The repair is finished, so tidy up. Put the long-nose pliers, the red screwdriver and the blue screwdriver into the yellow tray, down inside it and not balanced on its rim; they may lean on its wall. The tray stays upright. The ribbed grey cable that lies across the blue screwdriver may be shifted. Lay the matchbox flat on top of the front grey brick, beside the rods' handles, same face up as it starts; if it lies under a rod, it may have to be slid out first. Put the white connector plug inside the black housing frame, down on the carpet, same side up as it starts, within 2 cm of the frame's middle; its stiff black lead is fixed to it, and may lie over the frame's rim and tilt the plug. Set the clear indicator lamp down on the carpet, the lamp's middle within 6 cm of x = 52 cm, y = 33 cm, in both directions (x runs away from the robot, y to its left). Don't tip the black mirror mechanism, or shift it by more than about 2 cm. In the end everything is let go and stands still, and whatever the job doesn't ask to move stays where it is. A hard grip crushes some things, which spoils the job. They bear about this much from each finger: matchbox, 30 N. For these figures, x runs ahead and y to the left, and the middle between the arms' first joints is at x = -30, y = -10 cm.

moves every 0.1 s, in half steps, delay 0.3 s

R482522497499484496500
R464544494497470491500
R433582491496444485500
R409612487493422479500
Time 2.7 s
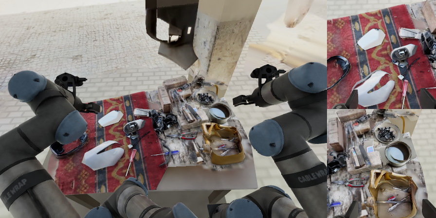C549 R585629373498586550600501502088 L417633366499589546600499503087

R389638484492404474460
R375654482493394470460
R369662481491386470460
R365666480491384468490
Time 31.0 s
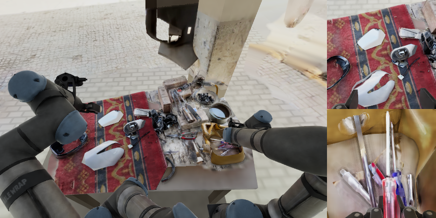C549 R605735384479597509518495598021 L417633366499589546600499503087

R502502500500500500516
R500500500500500500516
R500498500500500500516
R500498502
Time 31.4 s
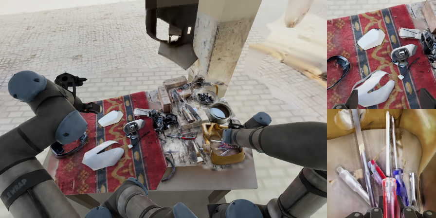C549 R605738384479597509518495598021 L417633366499589546600499503087

hold
hold
R506470499
R513442496
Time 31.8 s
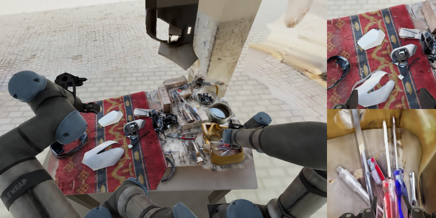C549 R605738384479597509518495598036 L417633366499589546600499503087

R513408494
R511382494
R471390503500498488531
R431402513498496475531
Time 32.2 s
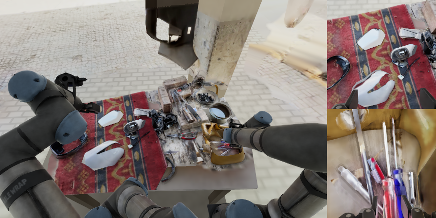C549 R606735384479597509518495598036 L417633366499589546600499503087

R378430527496494463531
R340452537495492455531
R315472543496492449523
R300484547496490447507
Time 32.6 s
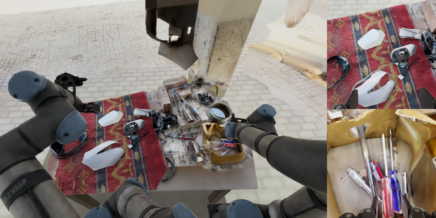C549 R604722384483598508517495598040 L417633366499589546600499503087

R291490549497490445500
R287494551497490445500
R285498550497488445500
R283500550495488444500
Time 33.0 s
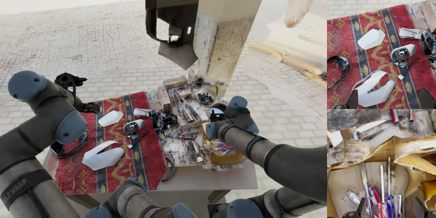C549 R583718389503600505513495599068 L417633366499589546600499503087

R285516548495488442500
R288532547495488442500
R303558543495488442500
R317580541495488444500
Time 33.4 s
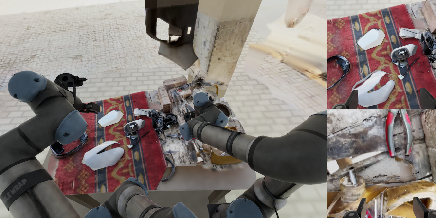C549 R558718396525597503507495600067 L417633366499589546600499503087

R353584533498490453500
R384582526498492461500
R422560516498494473500
R454540509499496484500
